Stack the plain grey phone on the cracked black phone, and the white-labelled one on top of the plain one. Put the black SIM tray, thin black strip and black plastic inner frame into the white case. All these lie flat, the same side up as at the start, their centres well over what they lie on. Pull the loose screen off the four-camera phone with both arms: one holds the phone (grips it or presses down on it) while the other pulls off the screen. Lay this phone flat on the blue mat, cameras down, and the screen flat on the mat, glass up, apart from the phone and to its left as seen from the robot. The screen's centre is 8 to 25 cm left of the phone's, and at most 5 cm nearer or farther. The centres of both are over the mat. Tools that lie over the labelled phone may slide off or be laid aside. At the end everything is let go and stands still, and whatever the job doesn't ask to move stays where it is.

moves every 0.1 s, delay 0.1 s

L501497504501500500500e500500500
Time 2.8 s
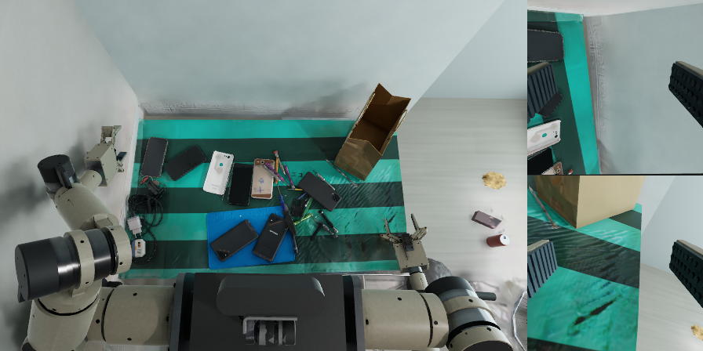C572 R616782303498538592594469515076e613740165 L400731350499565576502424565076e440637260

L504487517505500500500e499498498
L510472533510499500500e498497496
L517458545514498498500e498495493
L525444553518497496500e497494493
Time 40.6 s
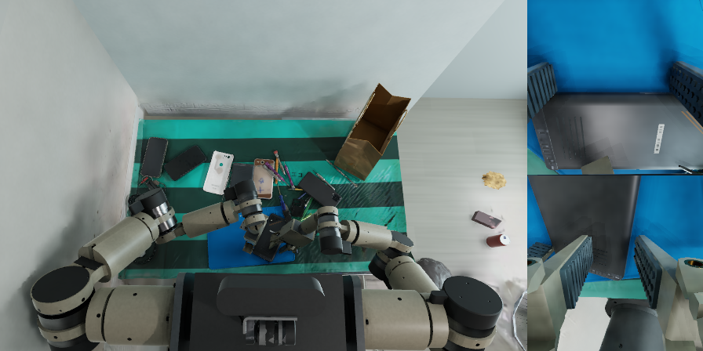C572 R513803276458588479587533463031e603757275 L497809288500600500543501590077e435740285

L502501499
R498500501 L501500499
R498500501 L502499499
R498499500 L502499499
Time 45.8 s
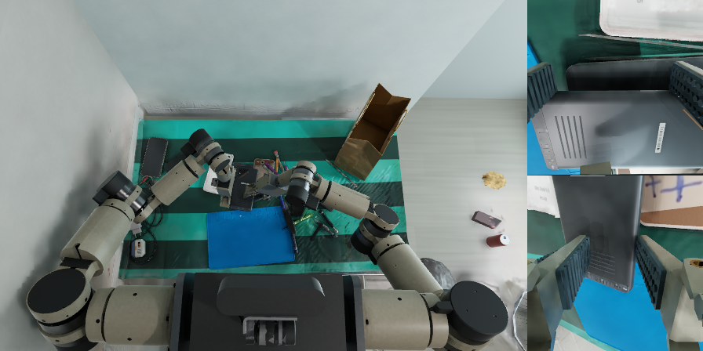C572 R491795321447585496585552488034e586735290 L473802327499600500516500599077e417731299

R497500503 L500500503
R497501505501499501500 L500501504500499499500
R497501505 L499501504
R497501504502499501500 L499501504500499500500
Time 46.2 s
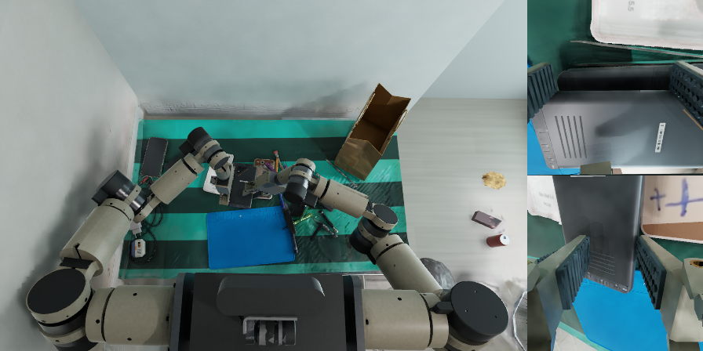C572 R490796323447585497584553489034e584735290 L472802329499600500514500599077e417731299

R497500504 L500501504
R497500504 L500501503500499500500
R497500503501499501500 L500501503
R497500503 L500501503
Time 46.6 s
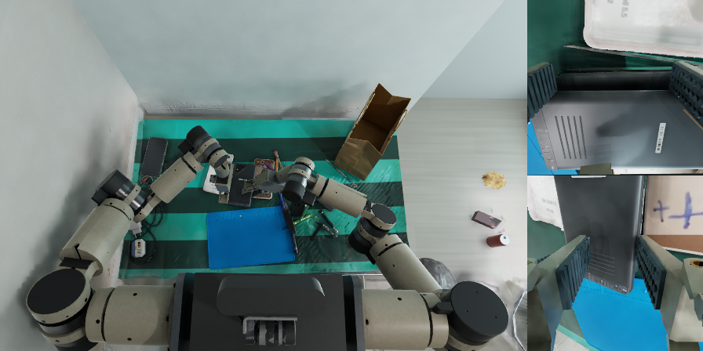C572 R489796325446584498584553490034e583734290 L472803331499600500513500599077e417730299

R498500503 L500500502
R498500502501499501500 L501500502
R498500501 L501500502500499499500
R498500501 L501501501
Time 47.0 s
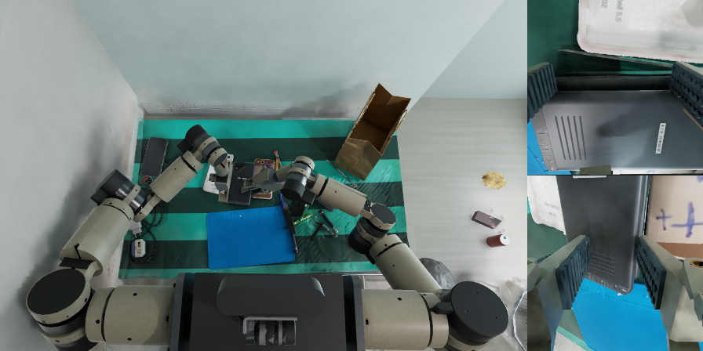C572 R489796326446584498584554491034e583734290 L471803332499600500512500599077e417730299

R498501502 L501501501
R498501502 L500501502
R498500501501499501500
R498500501 L501500501e504504498
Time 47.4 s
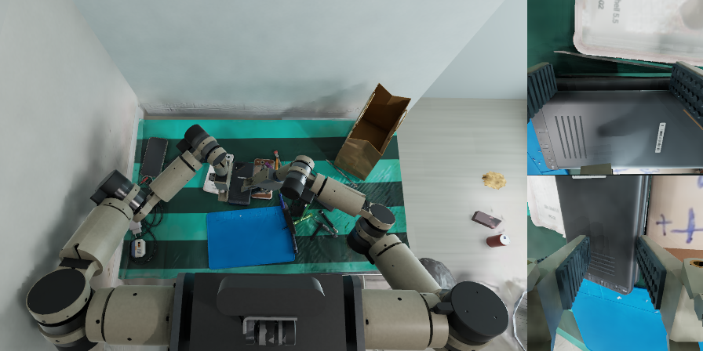C572 R488797327445584499584554492034e582733289 L471803332499600500512500599077e417730299

R498500502 L501501502e504504497
R498500501
R498501500 L501501500
R498501500 L501502500
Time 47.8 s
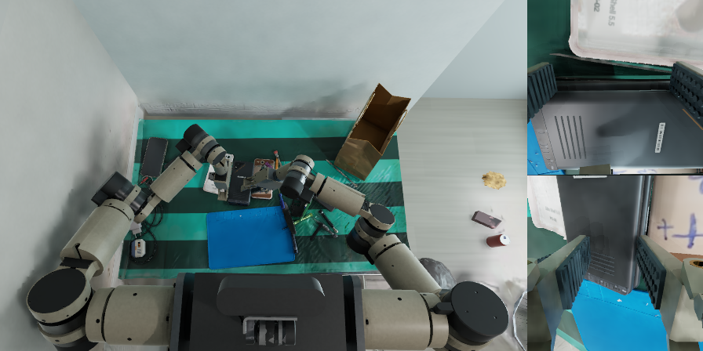C572 R488798328445584499583555492034e582733289 L470804333499600500512500599077e417731299

R499501500 L501502499
hold
hold
hold
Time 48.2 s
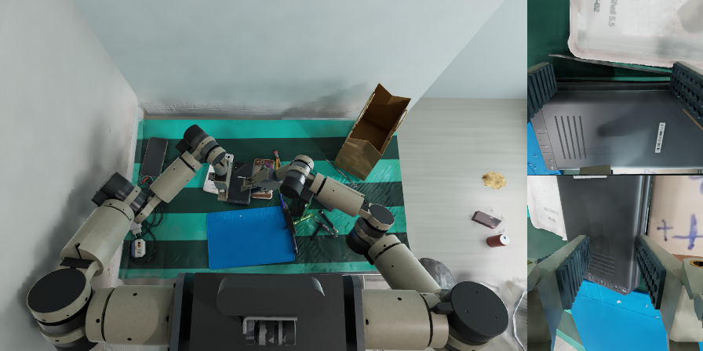C572 R488798328445584499583555492034e582733289 L470804333499600500511500599077e417732299

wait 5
R501500499 L500500500
R503500499 L498500500
R505497499 L495497500
R507495499 L492495501
R508488499 L492489501
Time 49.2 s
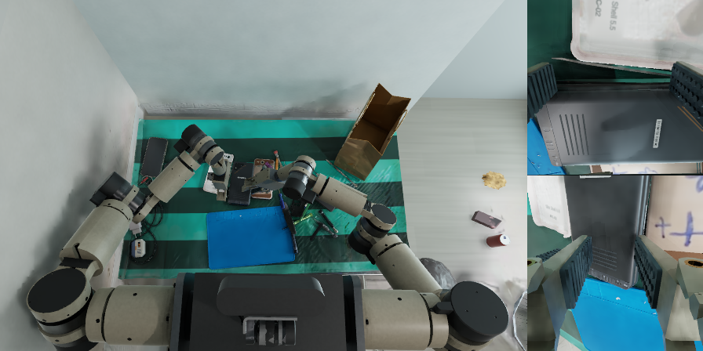C572 R489797327444583499583555493031e584734290 L469804333500600500512500599077e416732299

R507482499 L493482501
R511479500504493497540 L496479494500495500500
R517478500508487494540 L498477486500491500500
R524477500509486493534 L497477478500492500500
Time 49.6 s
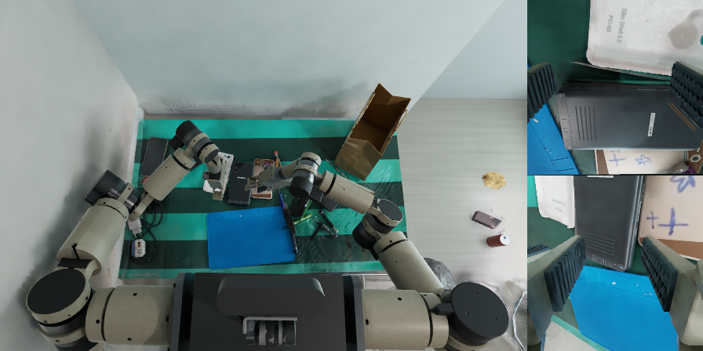C572 R494789326448585498585552501051e588732293 L467796331500600500507500600077e413731300

R529477499509485493516 L497478473500492500500
R516486500505492496505 L498488485500495500500
R503496501e498502499 L500498497
Re497505497
